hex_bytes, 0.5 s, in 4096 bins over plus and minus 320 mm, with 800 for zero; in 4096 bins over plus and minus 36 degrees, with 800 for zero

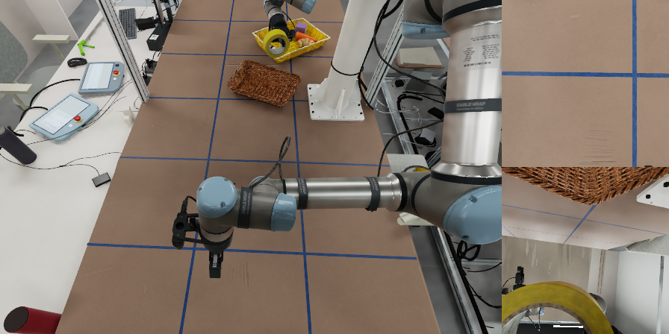R 156 723 1192, 20 12 -97, 97 11 21, 22. L -99 759 224, -9 99 -7, 1 7 100, 88. Camera 988, -1 82 57, 100 1 0

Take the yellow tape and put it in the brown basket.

88B7287DCA6E8A28FEFFC800800800800800800004
